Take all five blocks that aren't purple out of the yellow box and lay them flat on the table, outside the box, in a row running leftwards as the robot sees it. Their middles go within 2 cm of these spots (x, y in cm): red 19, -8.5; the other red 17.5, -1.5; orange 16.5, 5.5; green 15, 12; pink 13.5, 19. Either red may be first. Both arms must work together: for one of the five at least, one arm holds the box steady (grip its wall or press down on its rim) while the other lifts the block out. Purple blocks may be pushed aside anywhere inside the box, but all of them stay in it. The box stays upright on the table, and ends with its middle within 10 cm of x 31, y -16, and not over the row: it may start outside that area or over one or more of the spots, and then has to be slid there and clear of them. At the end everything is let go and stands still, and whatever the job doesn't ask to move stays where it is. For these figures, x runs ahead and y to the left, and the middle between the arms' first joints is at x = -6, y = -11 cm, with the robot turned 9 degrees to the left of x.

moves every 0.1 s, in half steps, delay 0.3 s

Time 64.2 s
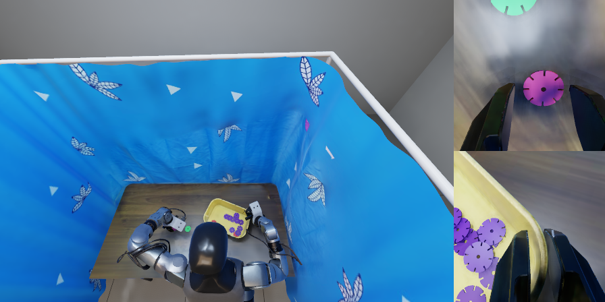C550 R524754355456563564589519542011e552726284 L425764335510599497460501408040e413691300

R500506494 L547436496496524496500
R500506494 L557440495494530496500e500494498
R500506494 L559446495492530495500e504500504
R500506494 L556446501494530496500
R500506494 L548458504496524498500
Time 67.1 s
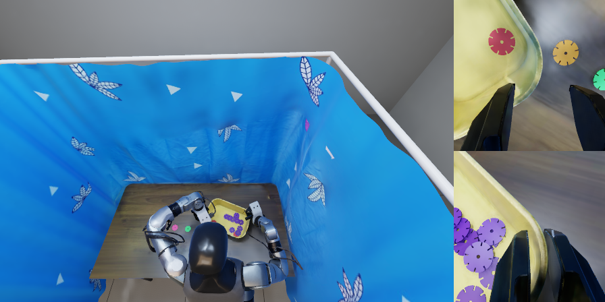C550 R524754355456563564589519542011e552726284 L465745341509598485414500450040e428689317

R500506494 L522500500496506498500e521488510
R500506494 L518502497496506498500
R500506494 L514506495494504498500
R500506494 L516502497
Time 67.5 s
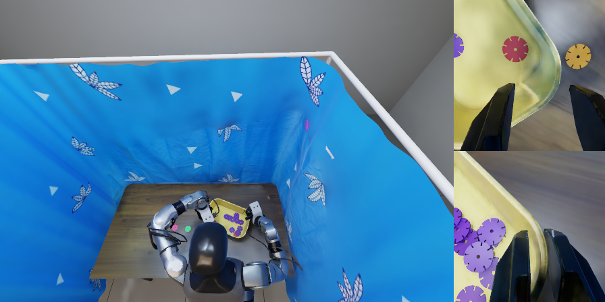C550 R524754355456563564589519542011e552726284 L470744342509598484411500454040e432689319

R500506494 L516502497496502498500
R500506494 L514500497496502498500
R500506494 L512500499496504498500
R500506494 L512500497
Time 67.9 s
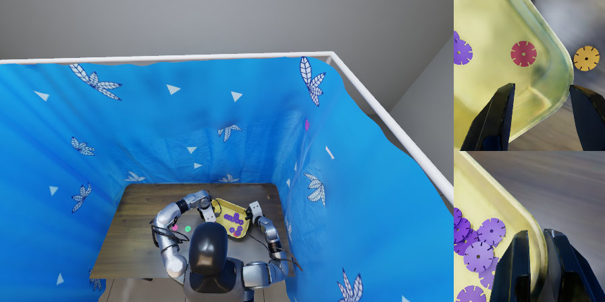C550 R524754355456563564589519542011e552726284 L472745342508598483410500457040e435688321

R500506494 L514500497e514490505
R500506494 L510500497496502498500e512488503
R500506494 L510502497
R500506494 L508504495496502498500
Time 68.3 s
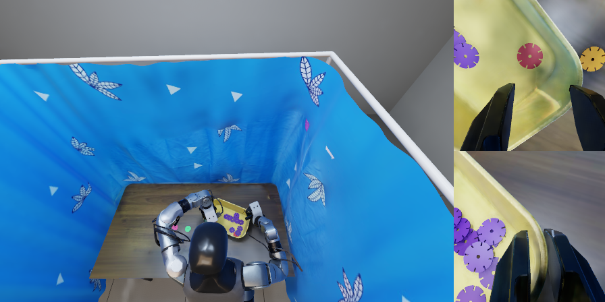C550 R524754355456563564589519542011e552726284 L474745342508598482408500460040e437688321

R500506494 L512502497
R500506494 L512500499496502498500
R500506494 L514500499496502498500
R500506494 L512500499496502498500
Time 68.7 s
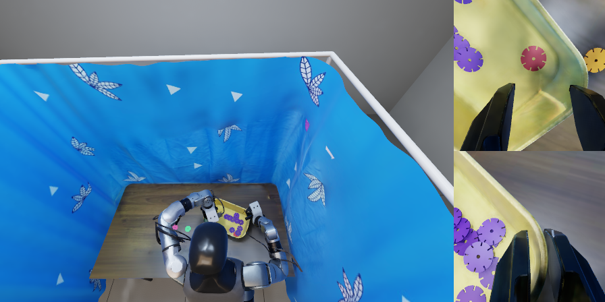C550 R524754355456563564589519542011e552726284 L476745342507598482408500462040e439687322

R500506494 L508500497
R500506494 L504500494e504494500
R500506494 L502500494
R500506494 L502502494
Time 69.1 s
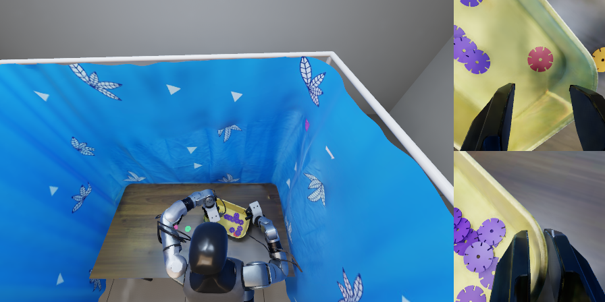C550 R524754355456563564589519542011e552726284 L478745343507598482407500463040e441687323

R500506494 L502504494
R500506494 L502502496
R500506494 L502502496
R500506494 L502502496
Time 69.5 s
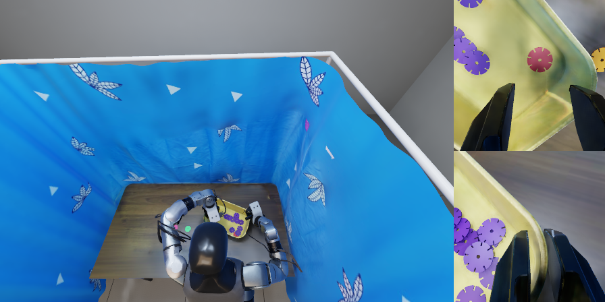C550 R524754355456563564589519542011e552726284 L478745343507598481407500464040e442687323

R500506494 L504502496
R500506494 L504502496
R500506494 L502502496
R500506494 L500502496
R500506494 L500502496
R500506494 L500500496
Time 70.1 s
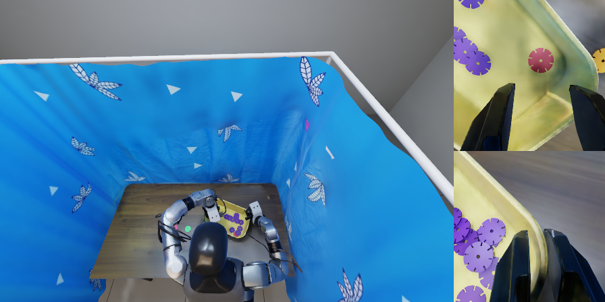C550 R524754355456563564589519542011e552726284 L478745343507598481407500464040e442687323

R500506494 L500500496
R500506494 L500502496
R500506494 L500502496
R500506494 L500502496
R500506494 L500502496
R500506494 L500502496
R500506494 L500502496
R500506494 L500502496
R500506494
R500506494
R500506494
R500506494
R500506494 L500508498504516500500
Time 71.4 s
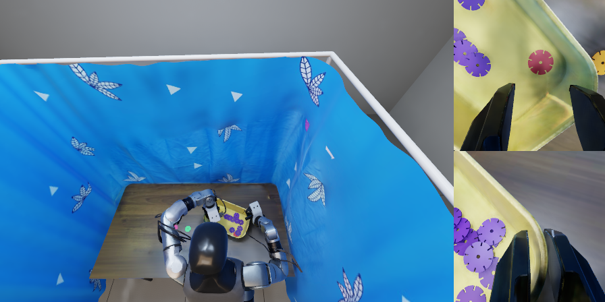C550 R524754355456563564589519542011e552726284 L478745342508598480407500463040e442687323

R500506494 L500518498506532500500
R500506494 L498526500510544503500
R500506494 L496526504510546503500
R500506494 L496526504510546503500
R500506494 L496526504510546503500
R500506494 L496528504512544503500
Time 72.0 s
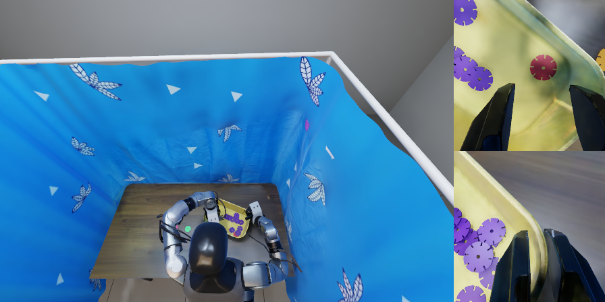C550 R524754355456563564589519542011e552726284 L479748341505598481402502480040e443689323

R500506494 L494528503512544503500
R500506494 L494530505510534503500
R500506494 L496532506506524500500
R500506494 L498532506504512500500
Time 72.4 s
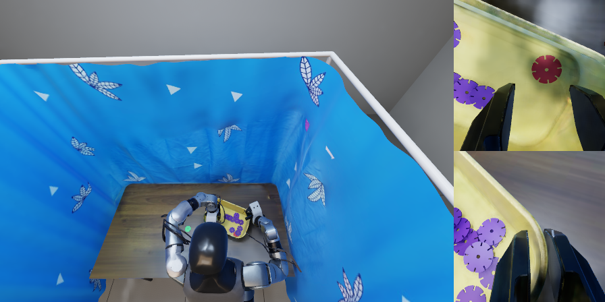C550 R524754355456563564589519542011e552726284 L479753341501599485400502508040e447692324

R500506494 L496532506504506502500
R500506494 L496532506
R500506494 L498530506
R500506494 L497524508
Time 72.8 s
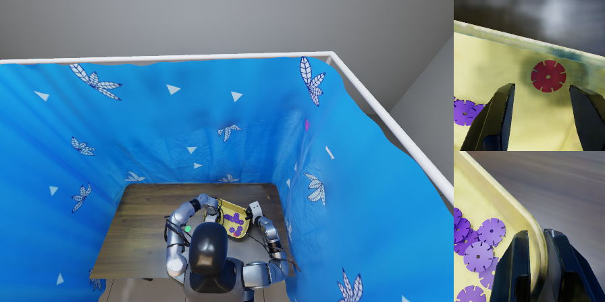C550 R524754355456563564589519542011e552726284 L478759341500599487402502521040e449695324

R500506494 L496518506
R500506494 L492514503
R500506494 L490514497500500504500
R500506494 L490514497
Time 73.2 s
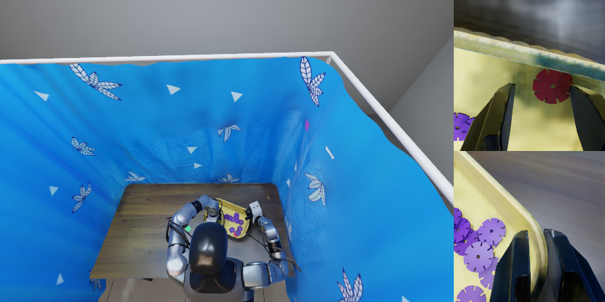C550 R524754355456563564589519542011e552726284 L479763341500599488402502521040e450698324

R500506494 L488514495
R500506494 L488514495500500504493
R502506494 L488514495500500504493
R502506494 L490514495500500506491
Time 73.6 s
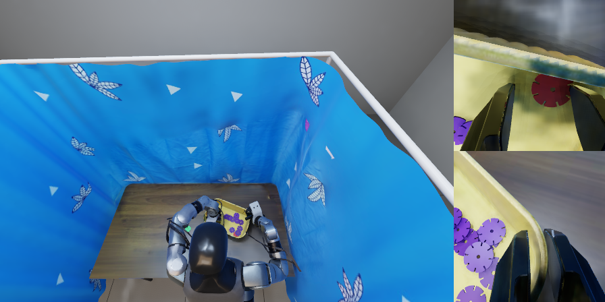C550 R524754355456563564589519542011e552726284 L478765341500599488402502521040e450698324

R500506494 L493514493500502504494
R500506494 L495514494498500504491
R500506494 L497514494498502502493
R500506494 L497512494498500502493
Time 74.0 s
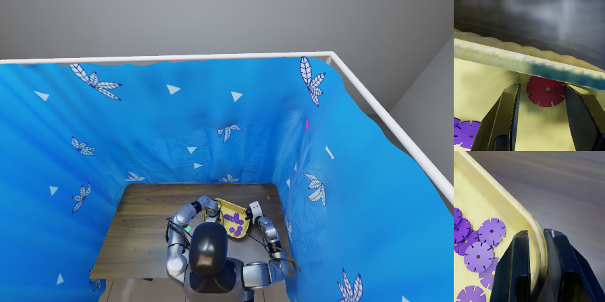C550 R524754355456563564589519542011e552726284 L477765342499599489402501521031e450698324

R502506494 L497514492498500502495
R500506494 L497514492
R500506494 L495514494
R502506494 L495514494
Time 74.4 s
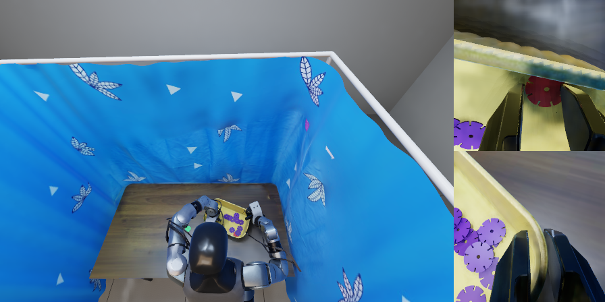C550 R524754355456563564589519542011e552726284 L477765342499599488402501521026e450698324

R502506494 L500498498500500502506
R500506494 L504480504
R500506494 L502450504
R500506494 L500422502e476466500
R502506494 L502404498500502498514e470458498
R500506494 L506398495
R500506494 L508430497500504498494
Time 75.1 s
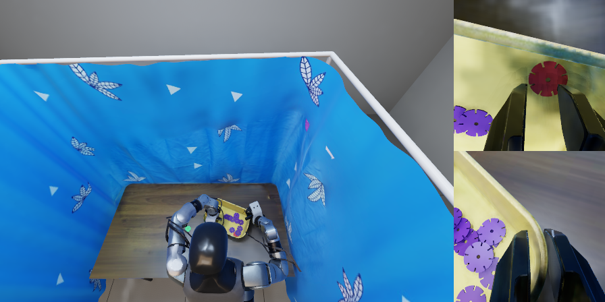C550 R524754355456563564589519542011e552726284 L477760343498599489402500520022e449696324

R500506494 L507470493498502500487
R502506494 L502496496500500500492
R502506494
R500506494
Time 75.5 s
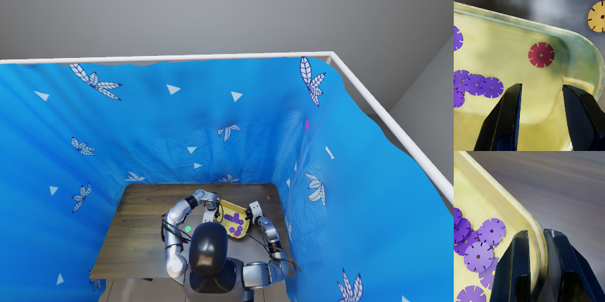C550 R524754355456563564589519542011e552726284 L477745343499599489402501521026e445689324

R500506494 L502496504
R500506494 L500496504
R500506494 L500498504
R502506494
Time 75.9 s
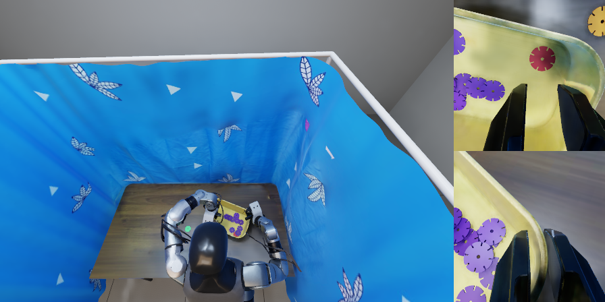C550 R524754355456563564589519542011e552726284 L478745342499599488402501521022e445689324

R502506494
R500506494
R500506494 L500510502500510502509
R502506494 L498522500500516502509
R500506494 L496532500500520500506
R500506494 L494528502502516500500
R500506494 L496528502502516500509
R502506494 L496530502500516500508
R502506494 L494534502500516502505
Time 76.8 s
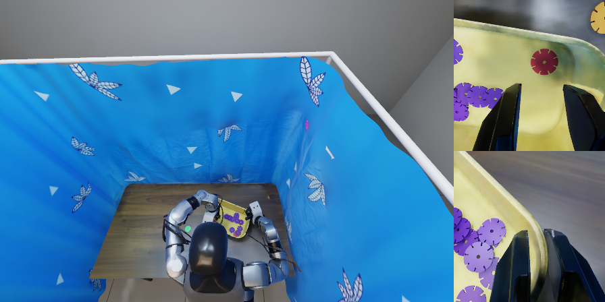C550 R524754355456563564589519542011e552726284 L478749342498599489404501529031e447691324

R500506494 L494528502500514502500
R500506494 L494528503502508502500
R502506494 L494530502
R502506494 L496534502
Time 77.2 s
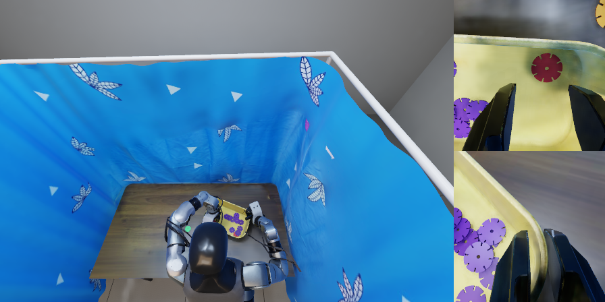C550 R524754355456563564589519542011e552726284 L478754342497599489408502539039e449695324

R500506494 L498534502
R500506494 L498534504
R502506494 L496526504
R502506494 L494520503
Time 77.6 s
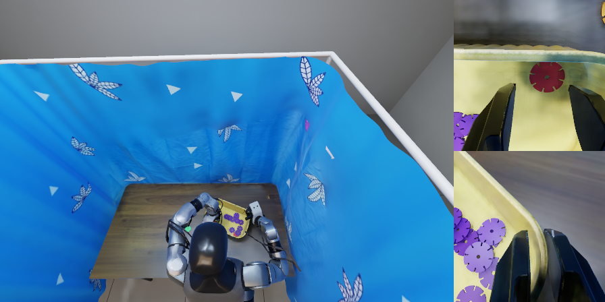C550 R524754355456563564589519542011e552726284 L478759341497599489409502541039e450698324

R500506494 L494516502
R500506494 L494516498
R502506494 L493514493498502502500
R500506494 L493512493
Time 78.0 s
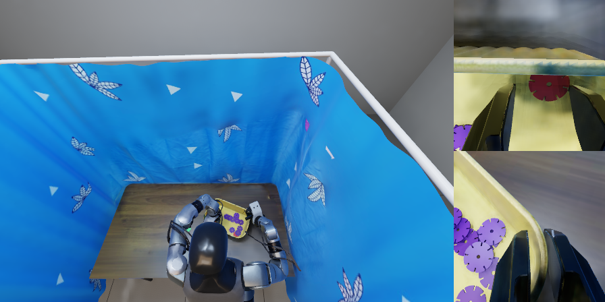C550 R524754355456563564589519542011e552726284 L478763342497599490409501541039e452700324

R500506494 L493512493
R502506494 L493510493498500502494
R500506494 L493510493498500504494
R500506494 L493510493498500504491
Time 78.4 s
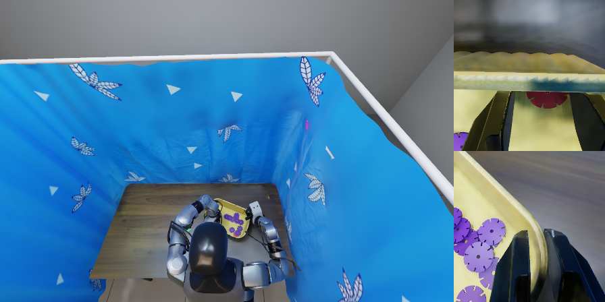C550 R524754355456563564589519542011e552726284 L477765342497599490409501541039e452701324

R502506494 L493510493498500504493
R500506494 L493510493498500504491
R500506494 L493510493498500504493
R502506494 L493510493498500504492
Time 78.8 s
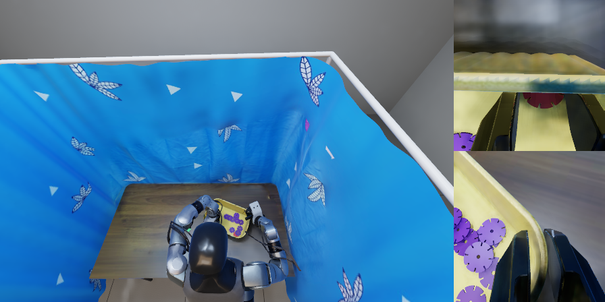C550 R524754355456563564589519542011e552726284 L477765342497599490409502541031e451701324

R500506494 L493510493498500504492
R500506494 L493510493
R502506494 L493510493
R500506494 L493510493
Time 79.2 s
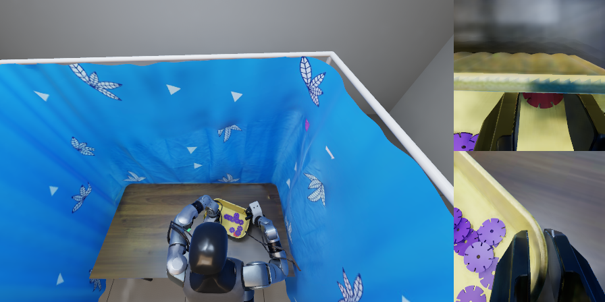C550 R524754355456563564589519542011e552726284 L477765342497599490409502541030e452701324

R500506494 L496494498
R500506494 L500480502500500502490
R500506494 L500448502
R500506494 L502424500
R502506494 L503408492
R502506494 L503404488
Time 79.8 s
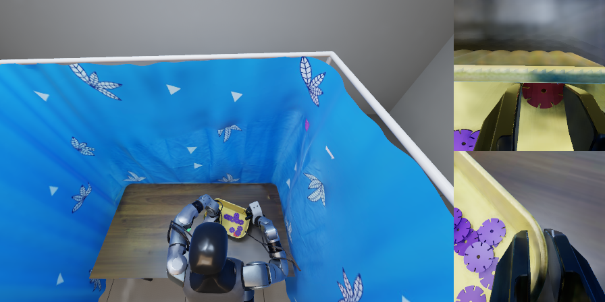C550 R524754355456563564589519542011e552726284 L477763342496599490409500541030e451699324

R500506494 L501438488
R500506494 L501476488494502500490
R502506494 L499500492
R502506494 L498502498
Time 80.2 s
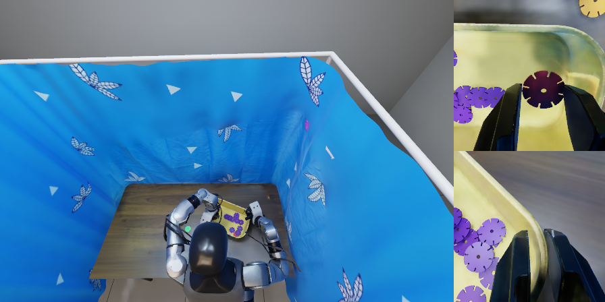C550 R524754355456563564589519542011e552726284 L477746343496600492409500541030e449691324

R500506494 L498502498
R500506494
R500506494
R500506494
